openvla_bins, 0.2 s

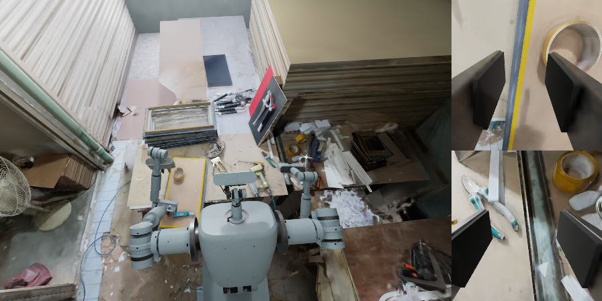R 414 87 1409, 0 -19 98, 100 2 0, 61. L -395 134 1342, 0 42 91, 100 -7 3, 36. Camera 1375, -1 -50 -87

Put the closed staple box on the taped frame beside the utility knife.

176 133 125 128 134 140 175 128 128 128 128 128 128 102
